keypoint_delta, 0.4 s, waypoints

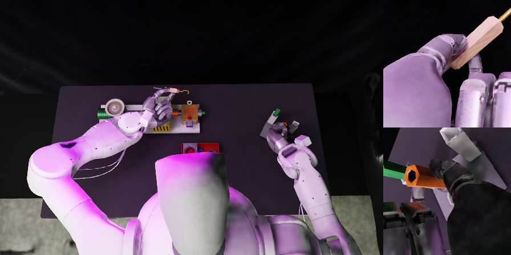R 374 1154 433, 45 35 82, 89 -8 -46, 17, tips -47 -81 198, -45 -106 197, -28 -77 98, -6 -78 91, 12 -85 82. L -83 1023 535, 56 -50 66, 66 75 1, 9, tips -42 89 191, -44 109 194, -26 79 99, -6 81 93, 13 86 83. Camera 1262, 0 94 35, 100 0 0

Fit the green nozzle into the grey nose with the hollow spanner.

R494500490510516488479521503t500500500l500500500 L500500500494493500507507500t500500500i500499500m500500500r500500500l500500500
